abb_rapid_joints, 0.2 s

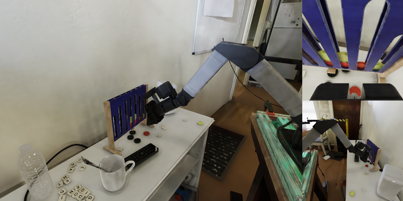R joints -7 140 83 21 0 0, 570 -66 67, 80 -10 -60, -12 -99 0, 0. Camera 318 567 504, 32 -85 -41, -94 -35 0
MoveAbsJ [-6.6,140.3,82.5,21.0,0.2,0.1], vmax, fine, tool0;
g_MoveTo 0.0;

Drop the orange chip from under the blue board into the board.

MoveAbsJ [-6.9,143.1,87.5,18.9,-0.2,0.1], vmax, fine, tool0;
